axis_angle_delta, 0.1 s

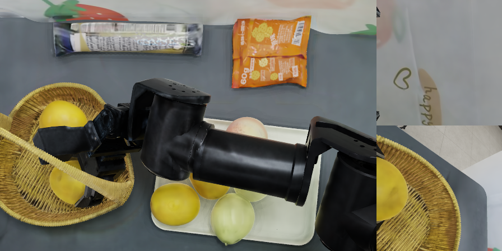R 204 204 64, -44 56 -70, 89 39 -24, 74. L 455 330 275, 92 -27 -30, -29 -96 -2, 107. Camera 176 2 912, 16 0 -99, -1 -100 0

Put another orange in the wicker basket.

right position: -0.3 0.1 -0.7; rotation: -0.80 -0.49 0.34 0.8; gripper: 3.4
